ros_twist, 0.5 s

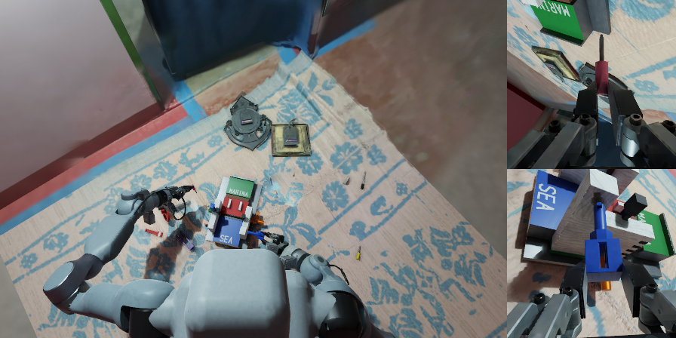R 263 -56 159, 50 61 -62, 85 -20 50, 28. L 472 255 178, 47 -62 -63, 37 78 -50, 10. Camera 48 -24 1555, 35 0 -94, 0 -100 0

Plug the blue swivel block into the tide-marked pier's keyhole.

right_twist: {linear: {x: 0.000, y: 0.000, z: 0.000}, angular: {x: 0.00, y: 0.00, z: 0.00}}
right_gripper: {position: 0.000}
left_twist: {linear: {x: -0.028, y: -0.074, z: -0.050}, angular: {x: 0.05, y: -0.19, z: -0.70}}
left_gripper: {position: 0.000}
